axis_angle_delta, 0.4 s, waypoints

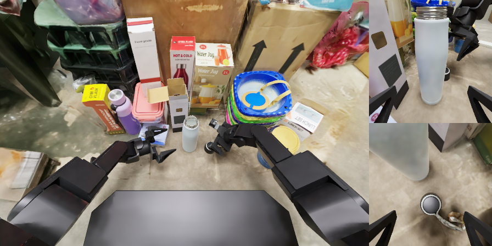R 535 -121 124, 27 45 -85, 86 -51 0, 94. L 513 84 168, 40 -90 -18, -91 -41 -1, 99. Base. Camera 221 22 808, 51 -1 -86, 0 -100 1

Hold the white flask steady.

right position: 0.0 0.0 0.0; rotation: -0.73 -0.08 0.67 0.6; gripper: 9.5
left position: -0.2 -2.1 -0.4; gripper: 9.9
base: 0.0 0.0 0.0
